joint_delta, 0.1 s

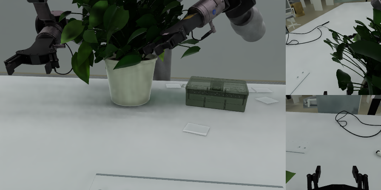R joints 0 8 2 -101 7 26 9, 566 -236 133, 95 14 -27, 14 -99 -2, 71. L joints -21 29 26 -105 -13 41 -35, 491 25 168, 52 -71 -48, -84 -53 -13, 45. Camera 1047 41 245, -94 -7 -32, -8 100 1

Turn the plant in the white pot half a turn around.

L459501532521505497461499
